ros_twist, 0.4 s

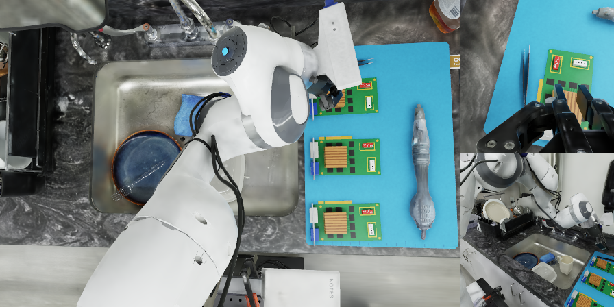R 658 -309 110, 11 -57 -82, -98 -20 0, 20. Camera 444 -185 865, 8 13 -99, 2 -99 -13

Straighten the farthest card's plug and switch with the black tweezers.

finished: true
